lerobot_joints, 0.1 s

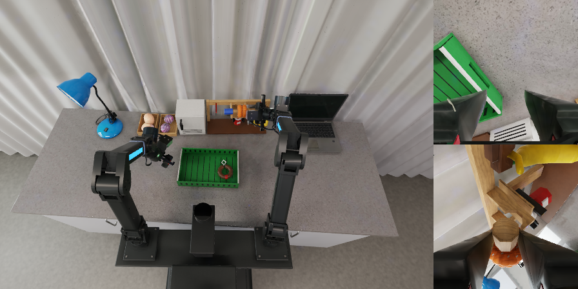R joints -8 131 97 -11 -42 -97, 580 -214 201, 60 58 -54, -66 -1 -75, 28. L joints -3 105 58 -29 6 27, 352 212 119, 22 -13 -97, 51 86 0, 49. Camera -133 -39 1094, 50 0 -86, 0 -100 0
{"right_j1.pos": -7.7, "right_j2.pos": 131.4, "right_j3.pos": 96.8, "right_j4.pos": -11.0, "right_j5.pos": -41.7, "right_j6.pos": -97.1, "right_grip.pos": 33, "left_j1.pos": -2.9, "left_j2.pos": 104.9, "left_j3.pos": 57.5, "left_j4.pos": -28.8, "left_j5.pos": 6.4, "left_j6.pos": 26.9, "left_grip.pos": 59}

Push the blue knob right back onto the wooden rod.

{"right_j1.pos": -7.7, "right_j2.pos": 133.9, "right_j3.pos": 100.1, "right_j4.pos": -11.8, "right_j5.pos": -42.3, "right_j6.pos": -97.1, "right_grip.pos": 0, "left_j1.pos": -2.9, "left_j2.pos": 104.9, "left_j3.pos": 57.5, "left_j4.pos": -28.8, "left_j5.pos": 6.4, "left_j6.pos": 26.9, "left_grip.pos": 60}
